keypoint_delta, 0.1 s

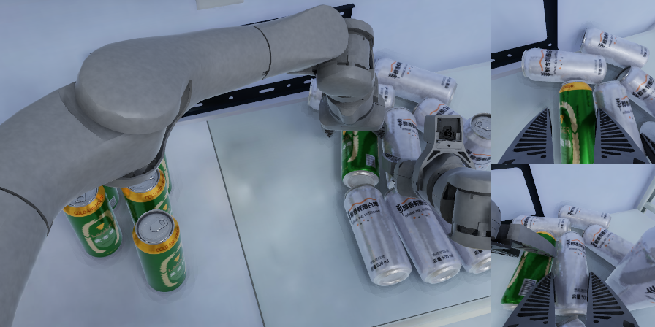R 286 773 554, 4 71 70, 100 0 -5, 63. L 203 778 622, 23 90 36, 97 -18 -18, 83. Camera 826, 0 82 58, 100 0 0

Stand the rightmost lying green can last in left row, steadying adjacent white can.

R500500500540500498459500502 L500509500504500499495500501
